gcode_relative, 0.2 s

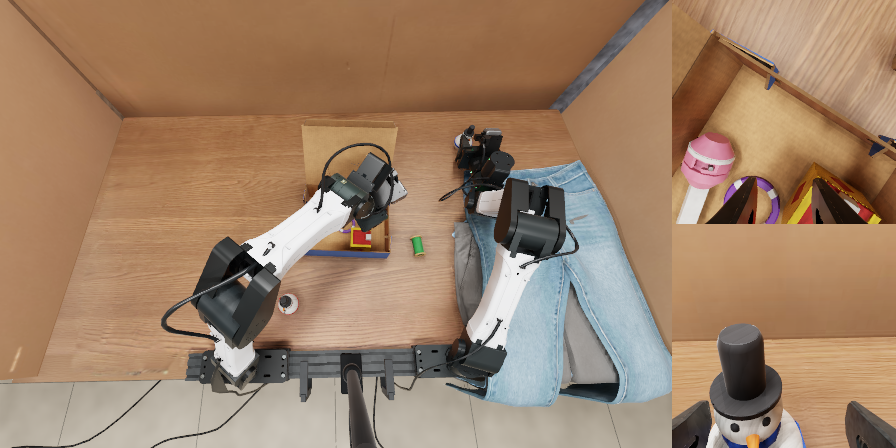R 598 -385 66, 99 -5 -16, -5 -100 -1, 58. L 351 -65 125, 27 -33 -90, -88 -47 -9, 27. Camera 43 25 826, 36 0 -93, -3 -100 -1

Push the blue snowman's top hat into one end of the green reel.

T1 G91 G1 X4.8 Y-1.0 Z-0.2 A-0.1 B-0.3 C-0.4 S58.2
T2 G91 G1 X-19.5 Y-31.2 Z-3.1 A-0.2 B9.1 C14.9 S26.4
